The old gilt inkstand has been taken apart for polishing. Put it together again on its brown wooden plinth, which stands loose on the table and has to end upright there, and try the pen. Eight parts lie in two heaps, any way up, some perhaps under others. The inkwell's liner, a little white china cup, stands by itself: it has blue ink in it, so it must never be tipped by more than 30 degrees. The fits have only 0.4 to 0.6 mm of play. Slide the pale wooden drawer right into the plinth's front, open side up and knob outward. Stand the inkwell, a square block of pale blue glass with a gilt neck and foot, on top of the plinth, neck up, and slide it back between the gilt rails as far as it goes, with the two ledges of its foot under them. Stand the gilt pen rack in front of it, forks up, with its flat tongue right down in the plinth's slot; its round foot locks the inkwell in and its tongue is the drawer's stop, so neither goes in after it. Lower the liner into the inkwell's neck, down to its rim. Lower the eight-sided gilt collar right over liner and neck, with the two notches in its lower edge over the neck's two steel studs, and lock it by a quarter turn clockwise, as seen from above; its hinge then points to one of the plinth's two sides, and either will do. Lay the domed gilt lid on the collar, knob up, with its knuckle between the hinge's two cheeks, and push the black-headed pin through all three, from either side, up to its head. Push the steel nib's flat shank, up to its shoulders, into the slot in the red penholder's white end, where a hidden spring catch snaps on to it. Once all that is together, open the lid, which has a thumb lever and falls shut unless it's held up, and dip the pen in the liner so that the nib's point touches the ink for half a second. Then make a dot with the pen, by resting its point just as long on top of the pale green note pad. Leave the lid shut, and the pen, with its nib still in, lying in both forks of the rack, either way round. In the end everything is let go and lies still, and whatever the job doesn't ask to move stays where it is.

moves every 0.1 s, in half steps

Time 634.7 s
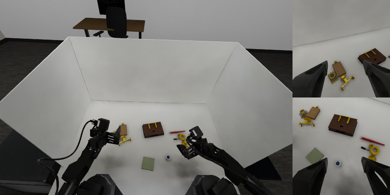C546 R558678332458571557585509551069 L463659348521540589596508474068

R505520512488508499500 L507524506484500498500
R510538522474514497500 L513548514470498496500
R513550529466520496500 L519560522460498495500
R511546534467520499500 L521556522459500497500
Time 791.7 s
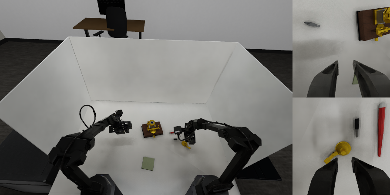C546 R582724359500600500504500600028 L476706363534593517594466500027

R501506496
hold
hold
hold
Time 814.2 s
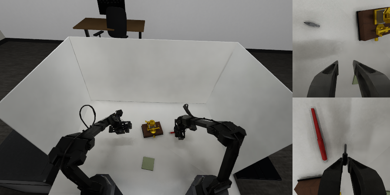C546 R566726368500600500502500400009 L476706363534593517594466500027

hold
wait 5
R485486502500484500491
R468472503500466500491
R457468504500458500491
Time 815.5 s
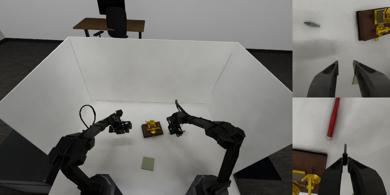C546 R555718369500600501543500410009 L476706363534593517594466500027

R455478504502456501491
R455480504500456500491
R455482506500456500491
R455490504501458498491
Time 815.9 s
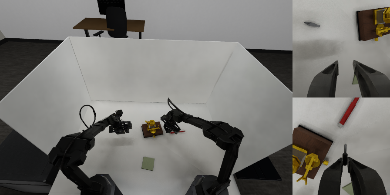C546 R547714370499600502567502425009 L476706363534593517594466500027

R456496502499458498491
R456500500499456498491
R456500502498456499491
R455504504498456499491
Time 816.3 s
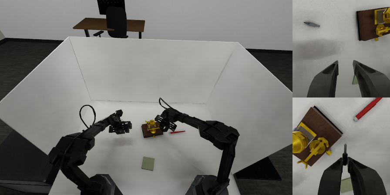C546 R539712371499600502585502447009 L476706363534593517594466500027

R457506504498458499491
R456508502499458498491
R456508502499458498491
R454510501499456498491
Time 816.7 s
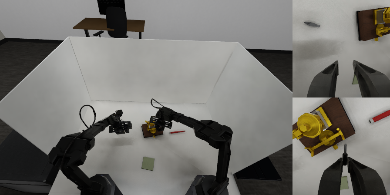C546 R531711371499600502596501473009 L476706363534593517594466500027

R455512504498456499491
R455516504498456499491
R455516504500458500491
R456518502500460500491
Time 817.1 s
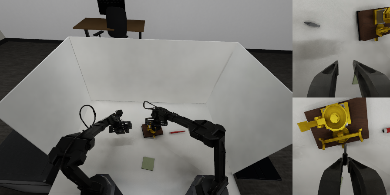C546 R523713372499600501600501501009 L476706363534593517594466500027

R460520501500464500491
R470518502500472500491
R481514509499482498491
R487512515499490498491
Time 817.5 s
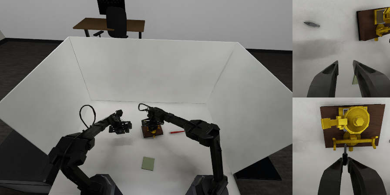C546 R518714372499600501598501517009 L476706363534593517594466500027

R489510516
R489510516500496500491
R491512516500496500491
R493512517500496500491
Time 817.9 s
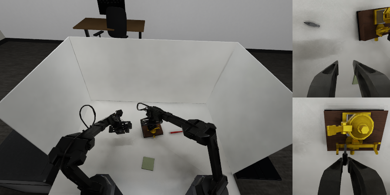C546 R517715375499600501598501521009 L476706363534593517594466500027

R496510513
R499506510
R500506506
R503508505
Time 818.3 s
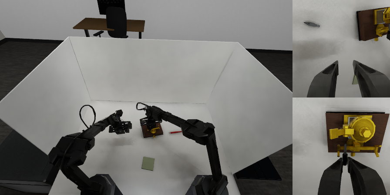C546 R516715375499600501598501522009 L476706363534593517594466500027

R501508504
R503506505
R501504504
R501504504
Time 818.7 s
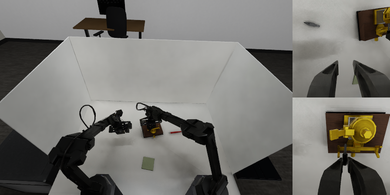C546 R516716376499600501598501522009 L476706363534593517594466500027

hold
hold
hold
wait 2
R498498508502498501491
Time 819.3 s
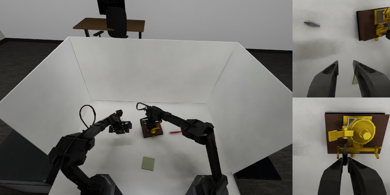C546 R516716376499600501598501521009 L476706363534593517594466500027

R497500512
R496500515504498501491
R499500510
R499498504
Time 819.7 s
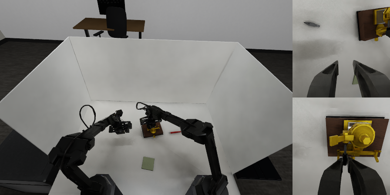C546 R515716378499600503598501522009 L476706363534593517594466500027

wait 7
R502498501
R501498502
R499498504
R498498506
R498500508
R500502508
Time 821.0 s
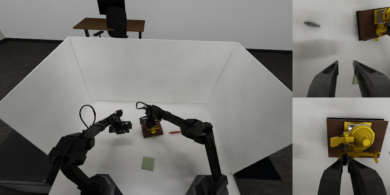C546 R515716379498600503597501523009 L476706363534593517594466500027

R499502504
hold
R503502505
R503502505
R503502505
hold
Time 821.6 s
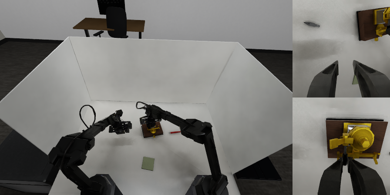C546 R515716379499600503597501522009 L476706363534593517594466500027

hold
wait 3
R499498502498500499509 L507504506491490493495
R498498501 L513508514483476487495
R499500504498502499500 L515510521480468482495
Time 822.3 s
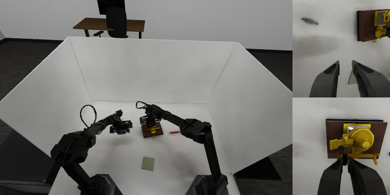C546 R515716380499600502597501523010 L478707364537592514592462510022

L514512523478466481495
L514510525478466481495
L516510525479466479495
L516510523479466479495
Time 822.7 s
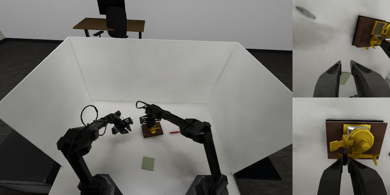C546 R515716380499600502597501522010 L481710367545589510582455534015

L518510526479466479495
L519510528481466480495
L519512528480466482495
L518512530478466481495
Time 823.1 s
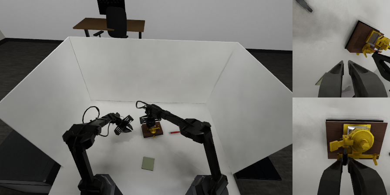C546 R515716380499600502598501522010 L485713371553584509568452556005

L520512531479466479495
L522512533479466479500
L524514532479466479500
L528514535479466479500
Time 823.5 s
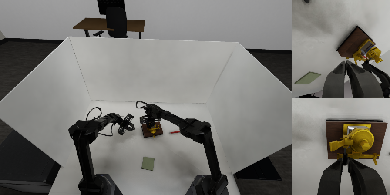C546 R515716380499600502598501522010 L489716376561579509548454574000

L529516537481466480500
L536518543481468480500
L541522547479468479500
L550528550484474483500
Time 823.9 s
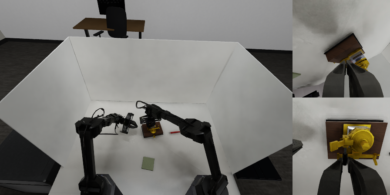C546 R515716380499600502598501522010 L494720383567573513526460588000

L557532549487480486500
L554530544491486489500
L548530528495492495500
L540528513
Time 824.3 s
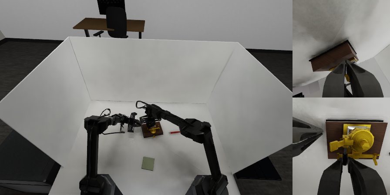C546 R515716380499600502598501522010 L502727390570570515516464592000

L529518506
L516516501
L506516500
L505512497
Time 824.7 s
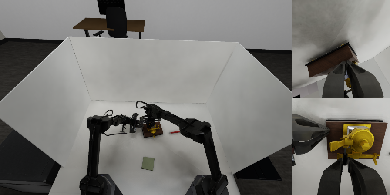C546 R515716380499600502598501522010 L504729390570569516515463592000

R499500504 L503512497
R498500508 L502512494
R499500512 L500512494
R498500514 L500512494
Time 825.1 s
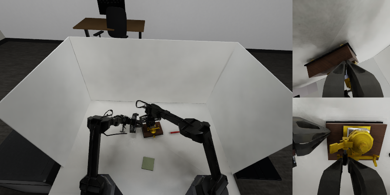C546 R515716381499600502598501522010 L504729391571569516515463592000

R498500514 L502512492
R496500513 L502512492
R498500514 L500512494
R498500514 L500512494
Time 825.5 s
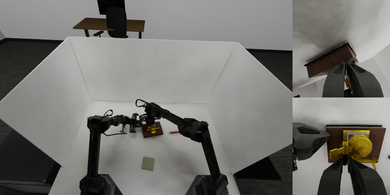C546 R514716384499600502598501521010 L504729391571569516515463592000

R499500510 L502512492
R499500504 L500512494
L500512494
R501500504 L502512492
R501500504 L502512492
L502512494
R499500504 L502512492
R501500504 L502512492
L502512492
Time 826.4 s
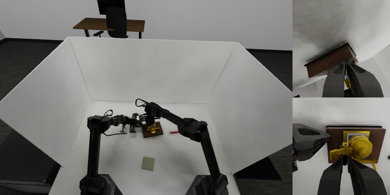C546 R514716384499600501598501522010 L504729391571569516515463592000

L502512492
L502512492
L500512492
L500512492
R500500500500500500514 L497492495
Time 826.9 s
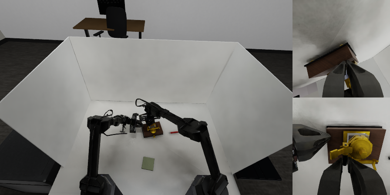C546 R514716385499600502598501522012 L504729391571569516515463592000

R500500500500500500506 L491474495
R502490499 L468458497
R505484497 L444446499
R503476497 L429442503504502499500
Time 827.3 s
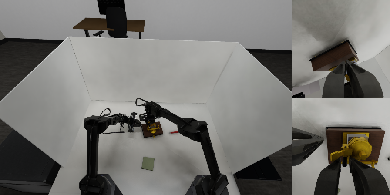C546 R514715385499600502598501521016 L499725390570570514517464592000

R502450494 L438452493511512505500
R498422493 L458460480518522511500
R497428495 L478470481514520510500
R512446495504514501500 L485472479516522511500
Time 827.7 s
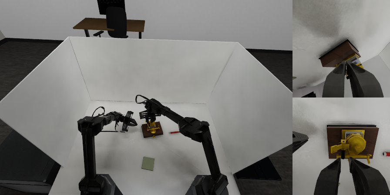C546 R515708385500600501598500520016 L492721387567573512528460587000

R531466494502528501500 L485472473519526514500
R546482492502538501500 L482470470522530517500
R552494492500542500500 L482472468522532519500
R552504492500542500500 L480474469522532519500
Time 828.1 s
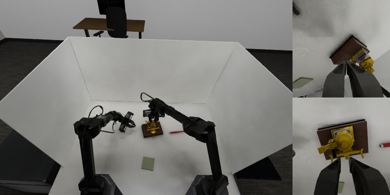C546 R522707385500600502600500498016 L488718382561579509547454575000

R551504489500542500500 L480472469524532517500
R549504489499542502500 L482474468524534517500
R549506489498542501500 L485474467524534519500
R551506489498542501514 L485476465522534519500
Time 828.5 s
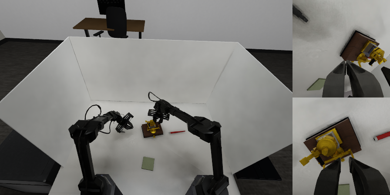C546 R531710385500600502596501472019 L484715377554584509566452558000

R549508487498542499514 L485476467522534519500
R549506487500542500507 L485476467522534519500
R549508487498542499500 L485476467524534519500
R551508489498542499500 L485478467524534519500
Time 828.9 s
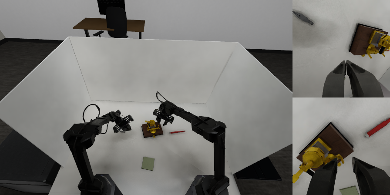C546 R539713385500600502585501447029 L481712372545589510581454537000

R551508488498542499500 L485478467522534519500
R550510485498542499500 L484478468522532517500
R550508485498542501500 L485478467522532517500
R552510486498542499500 L482480468522534519500
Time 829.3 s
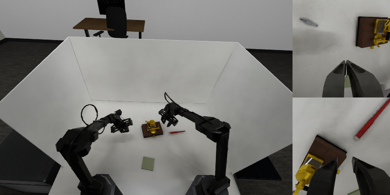C546 R548716385500600501568501427029 L478709367538592514591460514000

R551512488498542499500 L483480466522534519500
R550512485498542499500 L491486479515522513500
R550512485498542501500 L497492489509510507500
R552512486498542501500 L502498494
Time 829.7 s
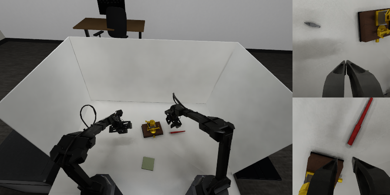C546 R557718385500600501546501411029 L476707364533593517594466502000

R550512485498542499500 L503498497
R549514483496542499500 L503496497
R546512484496540499500 L501498496
R532508484496526499500 L501498496
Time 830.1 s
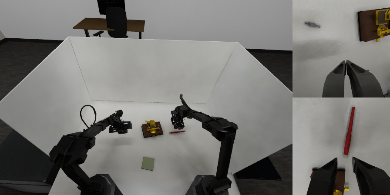C546 R565721384500600501523501403029 L476707363533593517594466501000

R518512487498516499500
R509520484498508499500
R505522483496506499500
R505524483494504498500
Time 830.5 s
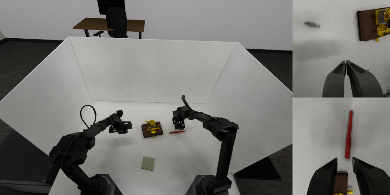C546 R567723385499600503518503402029 L476707363533593517594466500000

R507528481494504498500
R508530479492504498500
R508530477492506498500
R506528479492506498500
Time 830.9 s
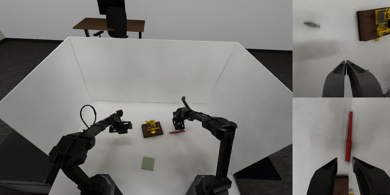C546 R567726385499600503516503401029 L476707363533593517594466500000

R506524479494504498500
R504518480494502498500
R504514478492502498500
R504514478492500498500
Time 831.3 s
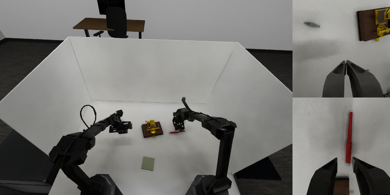C546 R567727385499600503515503401029 L476707363533593517594466500000

R504512478492500498500
R504512480492500498500
R503508482
R501504488
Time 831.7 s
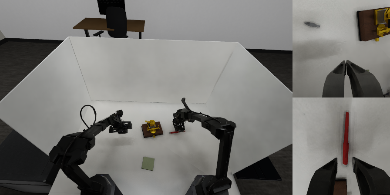C546 R568728383500600501515501401029 L476707363533593517594466500000

R500504494
hold
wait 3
R500514500501502502500
R500526500
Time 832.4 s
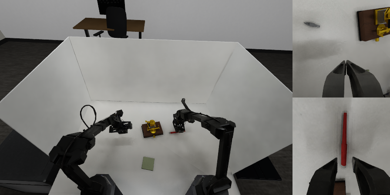C546 R568730382500600500515500401029 L476707363533593517594466500000

R498532499501504502500
R500526500
R502522501
R501518502
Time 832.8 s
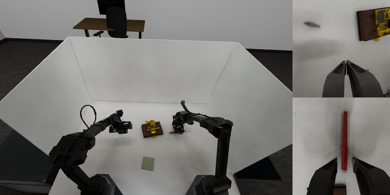C546 R568734382500600500514500401029 L476707363533593517594466500000

R502518501
R499518502
R501518502
R502516501
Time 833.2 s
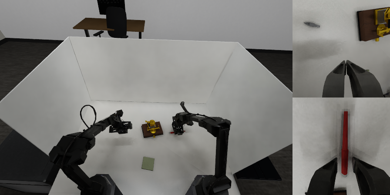C546 R568737382500600500514500401029 L476707363533593517594466500000

R502508501
hold
hold
hold
hold
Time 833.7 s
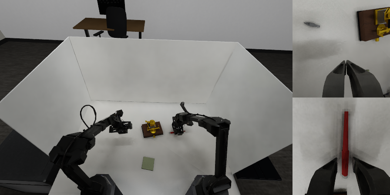C546 R568738383499600500513500401029 L476707363533593517594466500000

R500500500500502500476
R500500500500500500476
R500500500500500500488
R500500500500500500493
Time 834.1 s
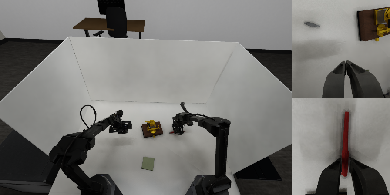C546 R568738383499600500513500401013 L476707363533593517594466500000

R500500500500500500493
R500500500500500500493
R500476500
R498450501
R497428503
R495412509
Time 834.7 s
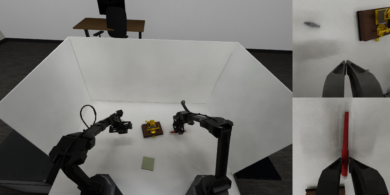C546 R569732381500600498513498401013 L476707363533593517594466500000

R497434512
R496460513506498502490
R496476515506498502490
R496480513
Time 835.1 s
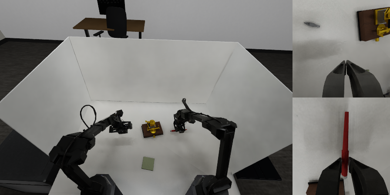C546 R569728381500600498513498401013 L476707363533593517594466500000

R494478513506498502490
R494480513506498502490
R497482512
R498490508
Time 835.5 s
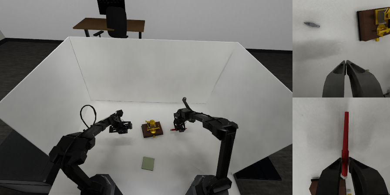C546 R568726382499600500513500401013 L476707363533593517594466500000

R499496504
hold
hold
R483486495490508507490 L494508507496486501527
R469474491479518515490 L489514516491470504527
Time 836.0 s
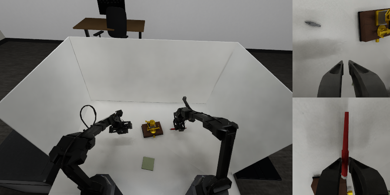C546 R566724382497600497511498401013 L476708363532593517594467506016

R460470487469522520490 L485520523488462505517
R459474484467524522490 L485518529490462506500
R457480482464524523490 L485516529492462506500
R457480482464526523490 L487516530492462506500
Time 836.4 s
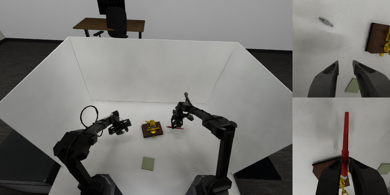C546 R559717381481597482499481402013 L472711366525595517590471532026

R455480481464526523490 L489516530492464506500
R455480483462526523490 L489516530490464506500
R455480483462524523490 L487516530490464506500
R455478483462524523490 L487516530490464506500
